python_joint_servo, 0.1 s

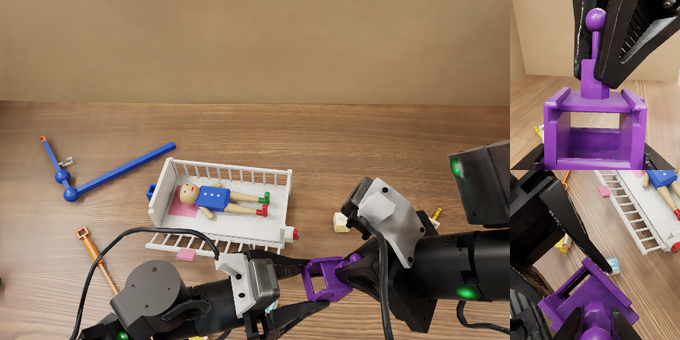R joints 21 59 73 -72 -32 -27, 176 -89 296, 24 65 -72, 86 -49 -16, 16. L joints -47 61 19 43 29 2, 172 -51 255, 24 -97 3, -97 -24 -3, 43. Camera 7 -5 703, 60 6 -80, 5 -100 -4
right.servo_j([0.360, 1.023, 1.277, -1.261, -0.557, -0.466])
right.gripper.move(0.016)
left.servo_j([-0.813, 1.063, 0.339, 0.745, 0.513, 0.028])
left.gripper.move(0.043)

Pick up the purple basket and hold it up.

right.servo_j([0.354, 1.014, 1.262, -1.259, -0.537, -0.473])
right.gripper.move(0.014)
left.servo_j([-0.808, 1.060, 0.335, 0.736, 0.517, 0.038])
left.gripper.move(0.030)
